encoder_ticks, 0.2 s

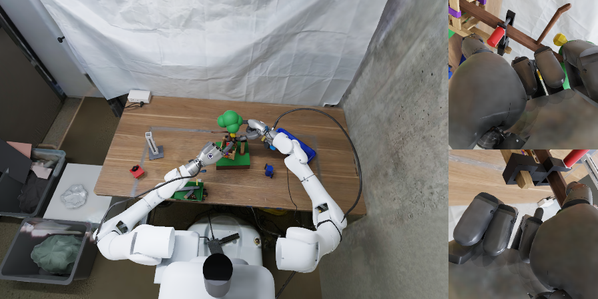R joints -27 -45 -31 -103 1 -7 27, 601 -27 248, -10 72 -68, -99 -12 1, 49, tips -35 -137 237, -31 -196 238, -7 -141 131, 15 -145 126, 32 -145 125. L joints 55 53 31 -120 85 2 18, 520 43 232, 82 -26 -51, 33 -51 79, 81, tips -58 116 239, -58 209 238, -17 134 146, 1 139 144, 16 149 121. Camera -128 5 1299, 51 3 -86, 8 -100 2
1736,1532,1692,876,2061,1965,2361,49,-35,-137,237,-31,-196,238,-7,-141,131,15,-145,126,32,-145,125,2670,2649,2398,686,3020,2066,2248,81,-58,116,239,-58,209,238,-17,134,146,1,139,144,16,149,121

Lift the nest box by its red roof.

1736,1532,1695,876,2062,1970,2359,52,-35,-137,236,-31,-196,238,-7,-141,131,15,-145,126,32,-144,125,2745,2686,2343,646,2958,2107,2232,84,-58,116,239,-58,209,238,-17,134,146,1,139,144,16,149,121
